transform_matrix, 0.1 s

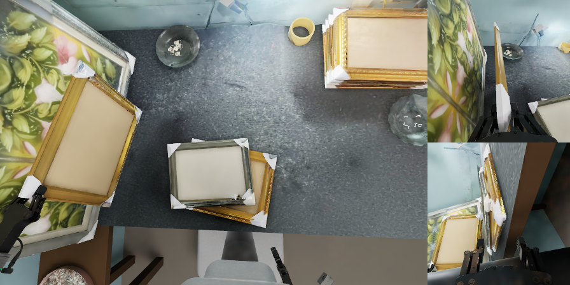R 39 -118 31, 91 39 -16, -15 -6 -99, 49. L 252 487 359, 89 -20 -40, -13 -97 19, 19. Camera 298 4 880, 13 11 -99, 2 -99 -11
right matrix: 0.392 -0.149 0.908 0.039 -0.920 -0.062 0.387 -0.118 -0.002 -0.987 -0.161 0.031; gripper: 0.049
left matrix: 0.427 -0.130 0.895 0.252 0.117 -0.973 -0.198 0.487 0.897 0.189 -0.400 0.359; gripper: 0.019

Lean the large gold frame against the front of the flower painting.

right matrix: 0.392 -0.149 0.908 0.039 -0.920 -0.062 0.387 -0.118 -0.001 -0.987 -0.161 0.031; gripper: 0.050
left matrix: 0.380 -0.132 0.915 0.238 0.119 -0.974 -0.190 0.499 0.917 0.182 -0.354 0.336; gripper: 0.000
